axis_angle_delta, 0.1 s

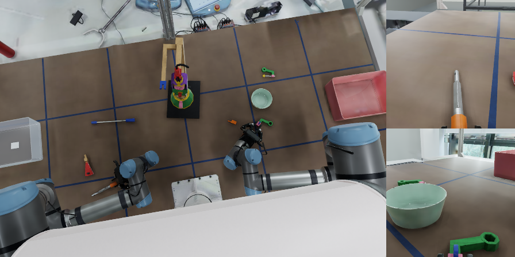R 348 -409 23, 60 -71 -37, -76 -65 0, 29. L 174 429 25, -27 80 -54, 95 30 -3, 34. Camera 155 -8 1347, 18 -3 -98, -18 -98 -1

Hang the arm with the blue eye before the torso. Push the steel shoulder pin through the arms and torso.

right position: 0.3 -0.4 -0.2; rotation: -0.98 0.15 0.13 0.3; gripper: 3.0
left position: -0.2 0.4 -0.3; rotation: 0.10 0.88 -0.46 0.1; gripper: 3.4
